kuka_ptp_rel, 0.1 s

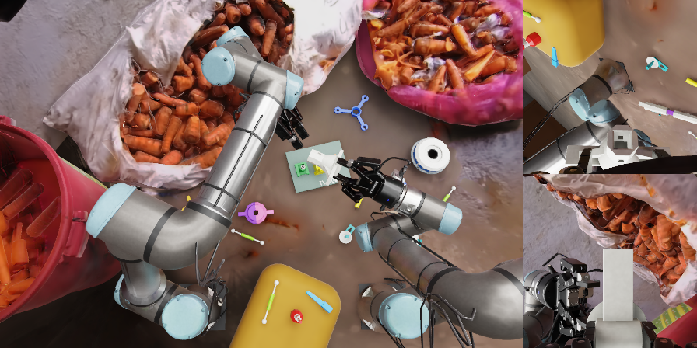R joints -72 -98 -146 61 135 -52, 383 -112 324, 45 89 -4, -58 26 -77, 41. L joints 65 -65 68 -51 -146 93, 455 -15 347, -70 -58 -42, 68 -35 -64, 55. Camera 139 92 1265, 24 0 -97, 0 -100 0

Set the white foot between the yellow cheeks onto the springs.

R: PTP_REL {A1 0.01, A2 0.03, A3 0.01, A4 -0.05, A5 -0.01, A6 0.00}
R: GRIP(1.3)
L: GRIP(54.2)
